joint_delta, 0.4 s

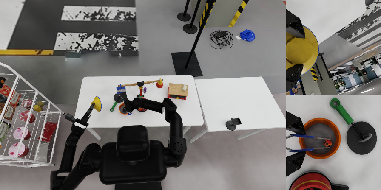R joints -69 -14 91 -78 -128 36 -59, 476 65 93, 31 13 -94, 35 -94 -2, 36. L joints 36 39 22 -120 106 19 10, 472 354 234, 94 -24 -25, 9 -54 84, 54. Camera -103 -36 1395, 49 -3 -87, -5 -100 1

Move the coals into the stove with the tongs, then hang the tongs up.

R432425458450379581432487 L500500500500500500500459
